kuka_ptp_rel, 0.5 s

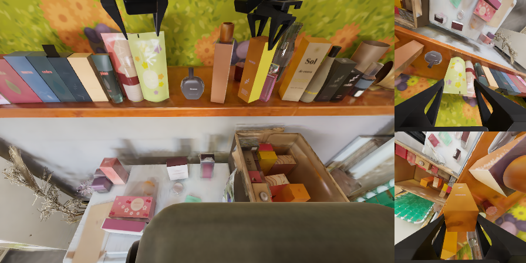R joints -102 38 -67 -74 13 0 -99, 526 -125 543, -1 0 -100, 86 50 -1, 52. L joints -134 47 -102 -74 21 -54 -79, 431 176 591, 25 9 -96, -36 93 0, 61. Torso joints 705. Base. Camera 63 60 671, 69 0 -72, 0 -100 0

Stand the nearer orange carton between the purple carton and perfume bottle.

R: PTP_REL {A1 -1.22, A2 -4.96, A3 -4.87, A4 6.56, A5 1.64, A6 -1.85, A7 2.40}
R: GRIP(45.5)
L: PTP_REL {A1 -1.03, A2 -1.10, A3 -2.38, A4 1.06, A5 0.74, A6 -0.76, A7 1.13}
